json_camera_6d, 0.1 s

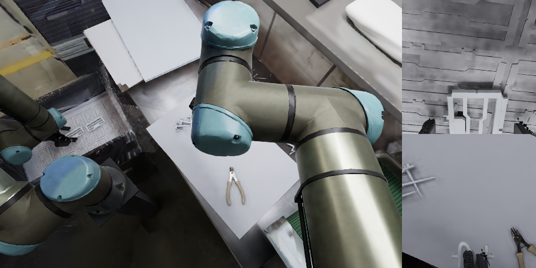R 34 -21 576, -1 39 92, 91 39 -15, 4. L -606 0 1041, 39 5 92, -61 -73 30, 66. Camera 760, 1 -39 -92
{"right": {"position": [0.034, -0.021, 0.576], "rotation": [0.416, -0.837, 0.355, 0.909, 0.387, -0.153], "gripper": 0.004}, "left": {"position": [-0.606, 0.000, 1.041], "rotation": [-0.687, 0.682, 0.252, -0.613, -0.729, 0.304], "gripper": 0.066}}

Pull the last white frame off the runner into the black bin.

{"right": {"position": [0.034, -0.021, 0.576], "rotation": [0.417, -0.837, 0.355, 0.909, 0.388, -0.153], "gripper": 0.000}, "left": {"position": [-0.605, -0.014, 1.006], "rotation": [-0.687, 0.681, 0.251, -0.613, -0.730, 0.303], "gripper": 0.066}}
